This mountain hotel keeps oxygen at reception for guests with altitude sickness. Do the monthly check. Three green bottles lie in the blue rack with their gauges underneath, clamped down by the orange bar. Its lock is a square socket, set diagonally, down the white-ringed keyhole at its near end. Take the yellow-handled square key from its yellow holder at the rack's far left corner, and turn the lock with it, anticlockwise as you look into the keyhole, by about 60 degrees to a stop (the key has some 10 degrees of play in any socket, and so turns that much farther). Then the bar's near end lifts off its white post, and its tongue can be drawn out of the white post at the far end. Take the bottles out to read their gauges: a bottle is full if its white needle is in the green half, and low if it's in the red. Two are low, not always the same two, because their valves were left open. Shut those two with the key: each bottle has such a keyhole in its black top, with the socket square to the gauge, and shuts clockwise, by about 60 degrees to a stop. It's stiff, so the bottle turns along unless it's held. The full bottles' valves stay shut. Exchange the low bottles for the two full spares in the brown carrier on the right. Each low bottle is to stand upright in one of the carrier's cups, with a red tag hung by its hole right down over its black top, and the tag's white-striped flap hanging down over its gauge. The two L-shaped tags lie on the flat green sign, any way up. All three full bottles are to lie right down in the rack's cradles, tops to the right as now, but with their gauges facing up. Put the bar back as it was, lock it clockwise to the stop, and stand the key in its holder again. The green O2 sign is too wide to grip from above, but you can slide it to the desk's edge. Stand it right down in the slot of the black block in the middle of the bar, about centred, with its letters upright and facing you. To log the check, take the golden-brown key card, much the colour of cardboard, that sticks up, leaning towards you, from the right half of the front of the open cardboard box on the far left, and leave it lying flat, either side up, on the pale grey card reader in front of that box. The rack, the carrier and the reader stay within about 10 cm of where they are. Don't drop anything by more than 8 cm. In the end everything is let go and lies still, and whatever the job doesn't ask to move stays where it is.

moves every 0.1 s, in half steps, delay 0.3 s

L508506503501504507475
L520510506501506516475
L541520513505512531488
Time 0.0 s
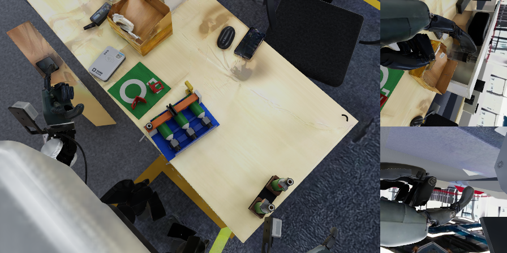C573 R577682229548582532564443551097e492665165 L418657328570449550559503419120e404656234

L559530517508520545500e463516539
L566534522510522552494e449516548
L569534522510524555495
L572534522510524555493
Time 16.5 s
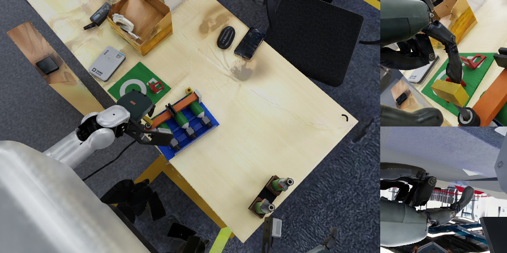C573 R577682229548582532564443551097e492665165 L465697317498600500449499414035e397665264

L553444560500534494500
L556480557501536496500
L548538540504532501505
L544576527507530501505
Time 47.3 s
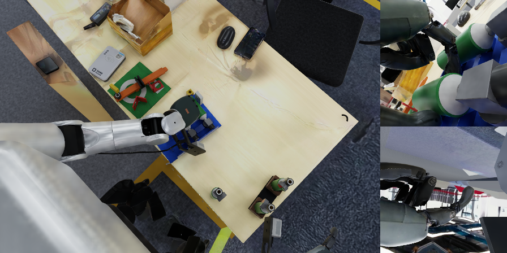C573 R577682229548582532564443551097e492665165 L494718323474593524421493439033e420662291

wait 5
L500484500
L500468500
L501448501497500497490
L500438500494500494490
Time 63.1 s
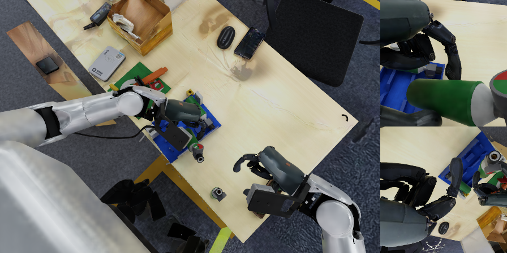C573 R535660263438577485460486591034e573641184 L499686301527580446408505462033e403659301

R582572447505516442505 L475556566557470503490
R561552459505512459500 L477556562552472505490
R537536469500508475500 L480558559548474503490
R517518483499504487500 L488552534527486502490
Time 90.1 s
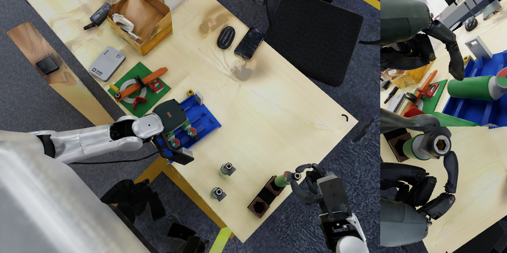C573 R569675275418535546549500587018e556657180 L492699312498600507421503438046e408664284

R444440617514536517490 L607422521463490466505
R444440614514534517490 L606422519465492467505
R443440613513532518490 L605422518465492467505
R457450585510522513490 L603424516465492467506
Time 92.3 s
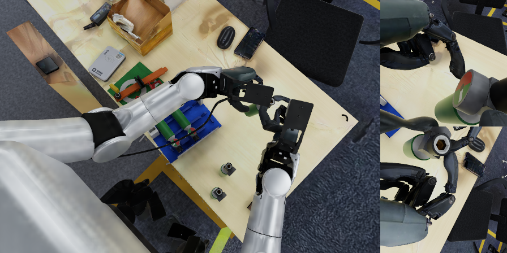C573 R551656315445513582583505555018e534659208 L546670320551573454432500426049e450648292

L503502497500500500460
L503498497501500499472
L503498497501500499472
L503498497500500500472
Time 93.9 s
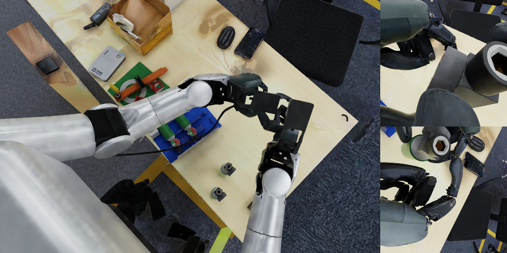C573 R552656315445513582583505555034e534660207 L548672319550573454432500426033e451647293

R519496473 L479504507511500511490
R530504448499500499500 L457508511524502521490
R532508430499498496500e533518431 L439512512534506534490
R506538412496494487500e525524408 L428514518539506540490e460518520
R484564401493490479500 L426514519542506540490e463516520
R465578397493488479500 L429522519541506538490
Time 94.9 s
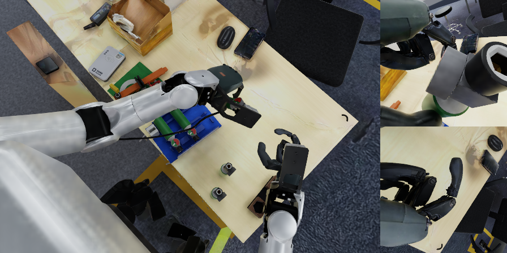C573 R549666287439523576577492564034e538666180 L526678325507600493427500431033e441652297

R461576398493488479500 L449594517534514545490
R460576408494488486505 L453596518532514541490
R455574418496490493505 L459592524532512538490
R442580439497494506516 L476570513517506523490
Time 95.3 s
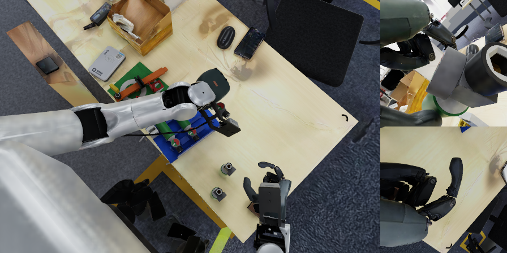C573 R541680268437535570568482571034e536666162 L514693330475594523422494438033e439653298

R430586454500496514515 L493546501504502507490
R444564474501498516512 L503518500
R463540488501498513508 L501504499
R483516497500500506505
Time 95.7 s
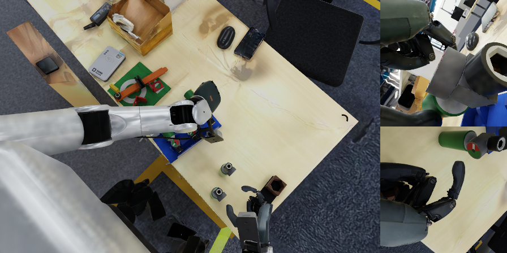C573 R529696255433534566564483575047e532665153 L508708333461584537420489441033e440652298

R494506500
hold
hold
hold
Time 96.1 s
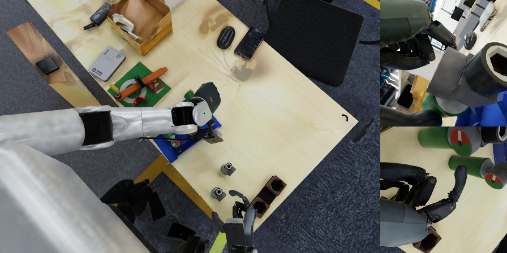C573 R525701253430530565564486575052e528666154 L508709333460584537420489441033e441652297

R496506510 L503512497
R493512518 L503524497500502500490
R487518530503500500500 L499530499
R481522538 L499530501
R480518534 L500524500
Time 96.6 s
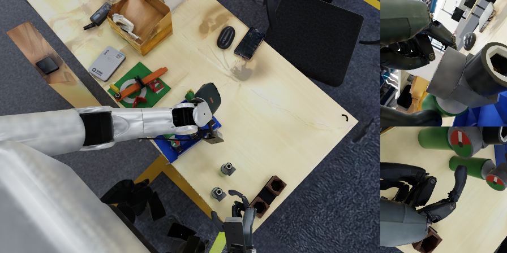C573 R524702255431531565565487575052e527666156 L509711332461584537420489441033e442652297

R486512525 L500518500
R493506513501502501460 L500514500
R497500506501502501460 L499514501
R500498503501500501471 L500508500501500501524
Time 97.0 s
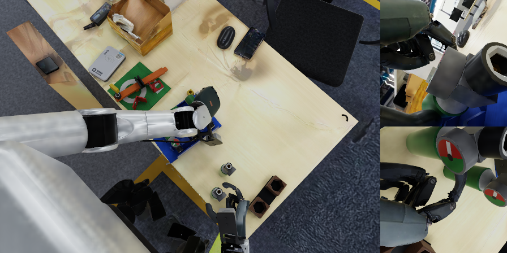C573 R520707260431530565565486575052e525668162 L509716333461584537420489441033e444651295

R501498501500500500471 L500502500501500501524
R500498500501500499471 L497502500499500501519
L497502500499500501506
L497502500500500500505
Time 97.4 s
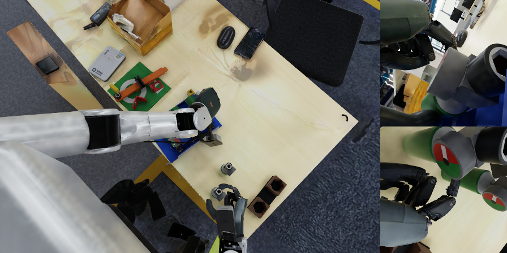C573 R520707261431529566565486575033e524668164 L509718333461584538420489442043e446650295

hold
hold
hold
hold
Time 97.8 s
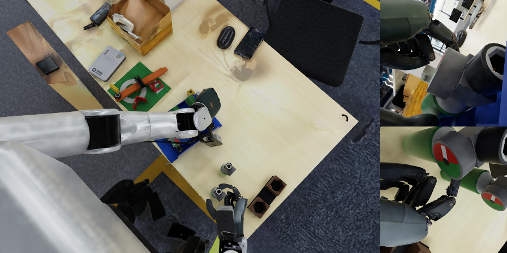C573 R520707261431529566565485574033e524668164 L509718332461584538419489442045e445650295

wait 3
L501484499
L504470496
L507450493
L504436493499498499500
L465434504489498486500
L425440515480500477500
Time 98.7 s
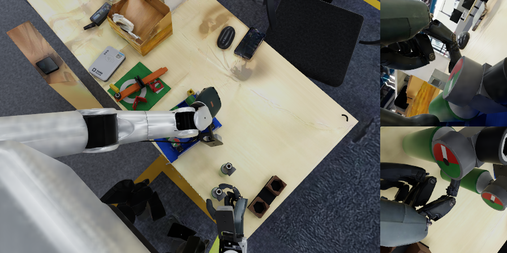C573 R520707261431529566565485574033e524668164 L509712331460584538420488442045e440652297

L395454525479498476500
L395456525479498476500
L395472533480498477500
L399484540483500480500e388500503
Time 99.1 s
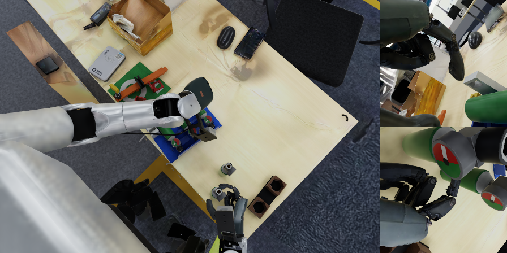C573 R520707261431529566565485574033e524668164 L498699333473592527419493442045e423656301

L401504550485500484500e400490504
L406520556485498487500
L406536564487498490496
L408544569489498491500
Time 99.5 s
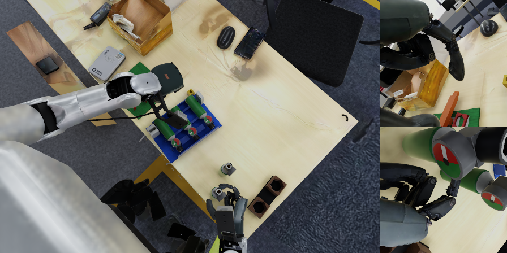C573 R520707261431529566565485574033e524668164 L478695340488598514417498444045e400656305

L410546566489498494500
L418542564490500493500
L442530546493500496500
L460520531496498499500
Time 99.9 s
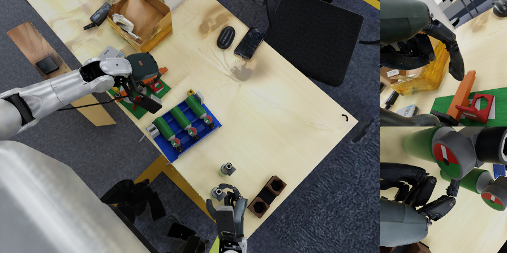C573 R520707261431529566565485574033e524668164 L459704355497600504417500444045e386651308

L486508514
L494500508
hold
hold
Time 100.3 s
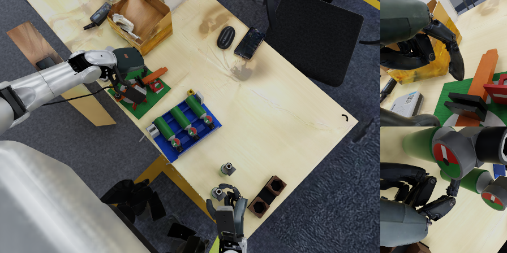C573 R520707261431529566565485574033e524668164 L452707360498600501417499444045e384649309

hold
L506506506
L511516509
L514530506499498499500
L513540504
L507538501
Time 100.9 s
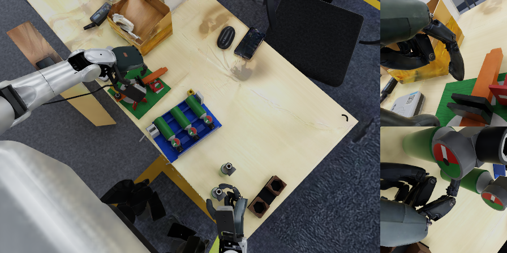C573 R520707261431529566565485574033e524668164 L453709361499600501418500443045e386650310

L504530499
L503516497500500500460
L503506497500500500460
L501500499500500500489
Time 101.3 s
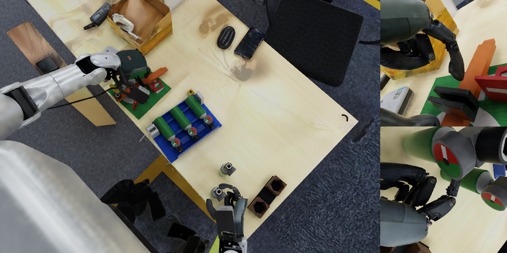C573 R520707261431529566565485574033e524668164 L454716362500600501418500443045e390651310

L501500499500500500489
L501500499501500501489
hold
hold
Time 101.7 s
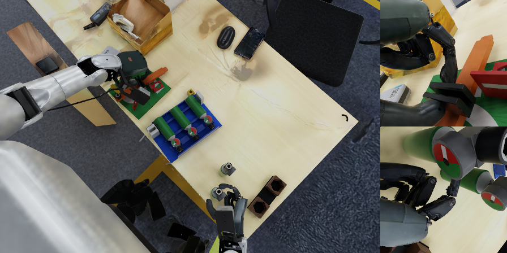C573 R520707261431529566565485574033e524668164 L454716362500600500418500443016e391652310

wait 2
L500486500
L500470500
L499448504
L499436504
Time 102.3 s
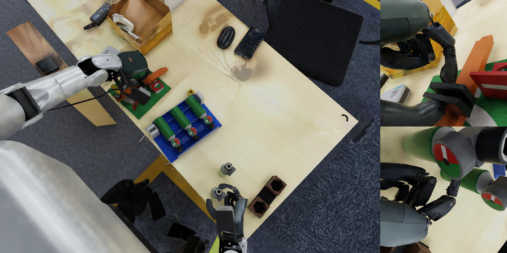C573 R520707261431529566565485574033e524668164 L454715361499600501418499443016e390651310

L520438478499500499490
L540446449
L559454425496498499490
L566458418
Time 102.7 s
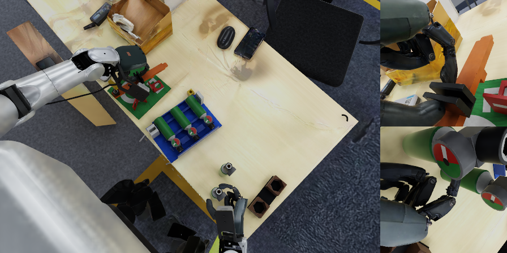C573 R520707261431529566565485574033e524668164 L456704360499600500418499442016e387650309

L573466414497498500490
L576476411496498501490
L578492409496500501490
L578502414497500503490
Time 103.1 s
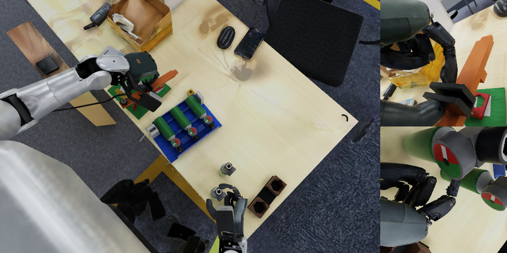C573 R520707261431529566565485574033e524668164 L468696344497600498420497440016e390654304

L551522444
L527536476
L506544494
L503540497
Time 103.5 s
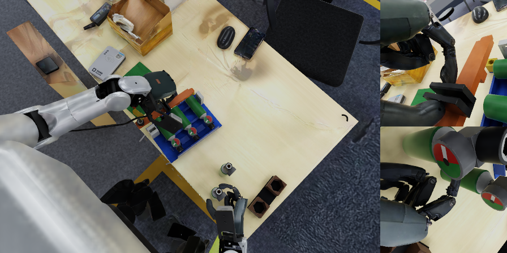C573 R520707261431529566565485574033e524668164 L482697328496600496420494440016e399660298

L500522500
L499508499
hold
hold
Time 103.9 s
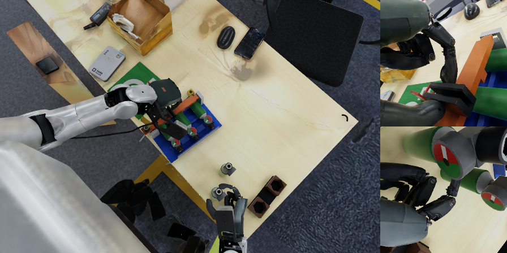C573 R520707261431529566565485574033e524668164 L483704327495600496420494440016e402661296

L506506500499500501490
L511510503
L515506510
L517502514
L515500513
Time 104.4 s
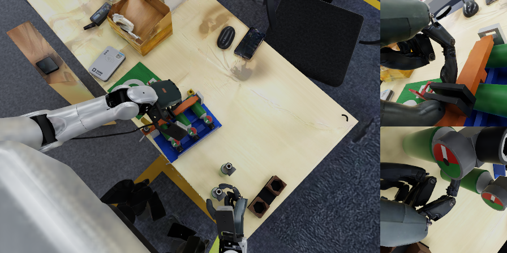C573 R520707261431529566565485574033e524668164 L483705327494600495420493440016e403661296

L514502509501500499490
L507506504504500496490
L501508501506500494490
L497510500504500493490
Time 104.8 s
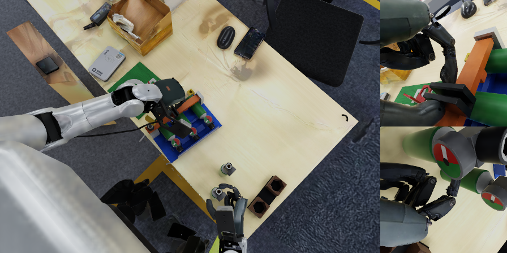C573 R520707261431529566565485574033e524668164 L487706330495600496420494440016e405661297

L497510500504500493490
L497508500
L497504500
hold
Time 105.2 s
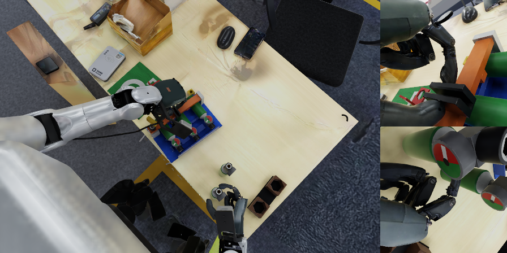C573 R520707261431529566565485574033e524668164 L487708329500600500420500440016e404661296

hold
L497502500501500501533
L497502500501500501533
L499500501500500500522
L499500501500500500506
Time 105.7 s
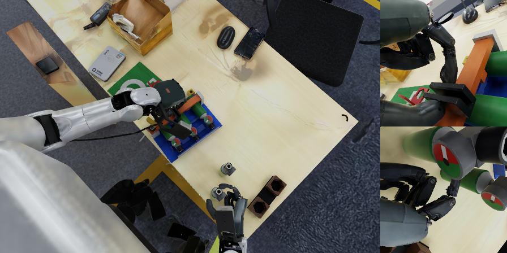C573 R520707261431529566565485574033e524668164 L487708329500600500420500440018e404661296

hold
hold
hold
L500482500
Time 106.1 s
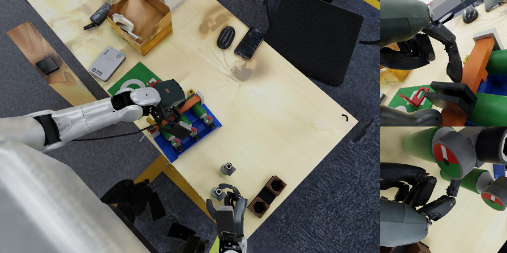C573 R520707261431529566565485574033e524668164 L486708329500600500420500440037e404661296

L500466500
L500432494489494494500
L500406483477490489500
L479414470480484491500
L455436457483480500500
L428472447494478511500
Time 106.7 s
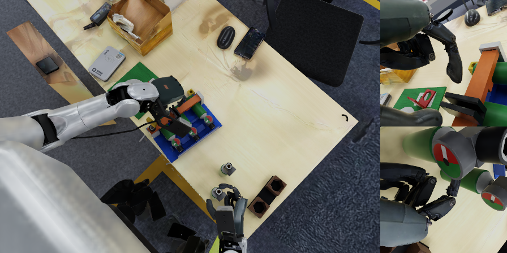C573 R520707261431529566565485574033e524668164 L485693327504599490423497436037e402662292

L416496446504476518500e478518392
L432508454503482517500e489512404
L459504467500488511500
L479502487501494504500
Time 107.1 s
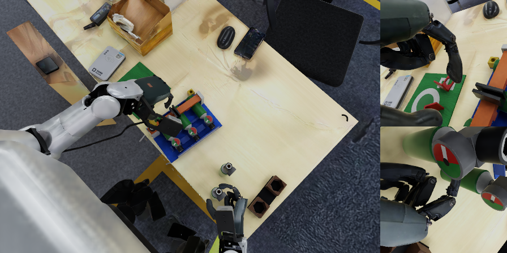C573 R520707261431529566565485574033e524668164 L473687318498599489433490426037e399664283

L494502497
L499500501
hold
hold
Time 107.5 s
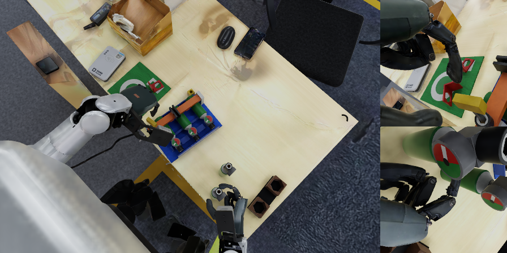C573 R520707261431529566565485574033e524668164 L467688314495599489438488423037e398665273

hold
L504510504503500503500
L510518510506502503500
L511532509507502501500
L508544509507500501500e504502487
L503542500e509502475
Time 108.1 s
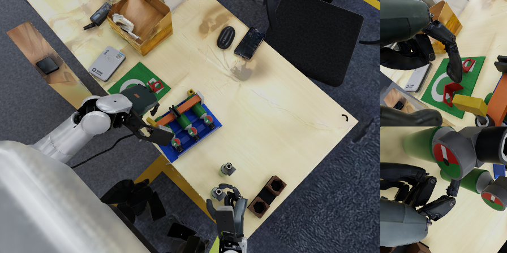C573 R520707261431529566565485574033e524668164 L468690315494599491438489422037e398665273

L501534493
L499518496497500500460
L499506496499502501460
L499502499500500500492
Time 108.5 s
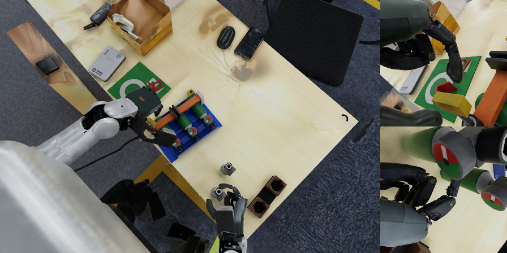C573 R520707261431529566565485574033e524668164 L469697317494600494438492422037e398665272

hold
hold
hold
hold
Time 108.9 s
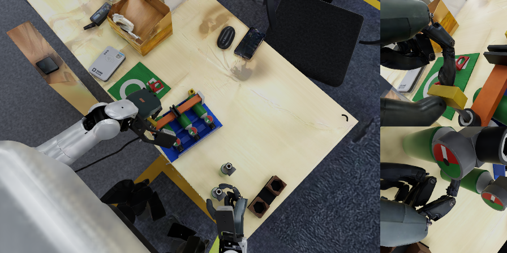C573 R520707261431529566565485574033e524668164 L469698316493600494438491422009e397665272

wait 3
L499500499501508496496
L497500497506514492496
L494500494509526489496
L494502494510536487496
L496502496506546492496
L496502499501552499496
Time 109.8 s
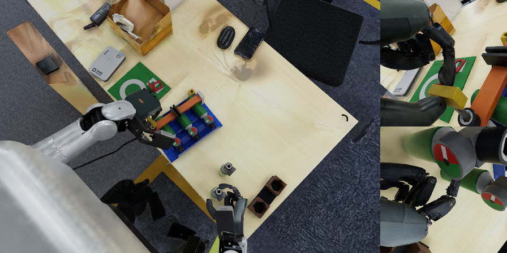C573 R520707261431529566565485574033e524668164 L469698316499600498430498429009e392664275

L499500501501554501496
L499500501501554501496
L499502501501554501496
L500502503501554501496
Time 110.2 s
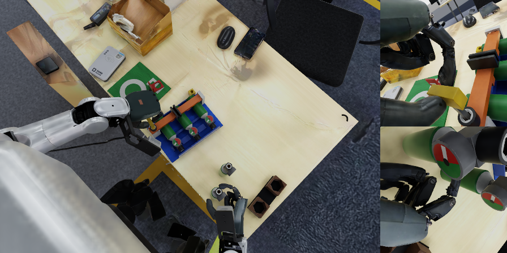C573 R520707261431529566565485574033e524668164 L469698315503600499409502459009e383659288

L499500504501554501496
L499500504501554501496
L500500503501554501496
L500500503503552500496
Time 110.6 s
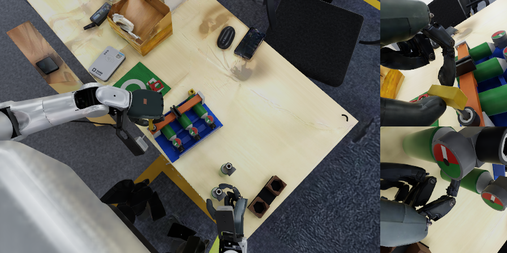C573 R520707261431529566565485574033e524668164 L469698315503600499400503498009e383653302

L501500504503538500496
L501500504501526501496e517472543
L500500503500512500496e508476531
hold
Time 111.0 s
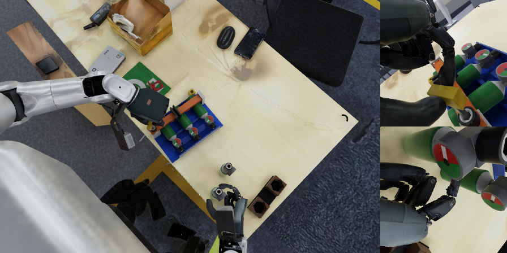C573 R520707261431529566565485574033e524668164 L469698315502600498406503535009e386647313

hold
hold
hold
R501484501 L500500500500490500496
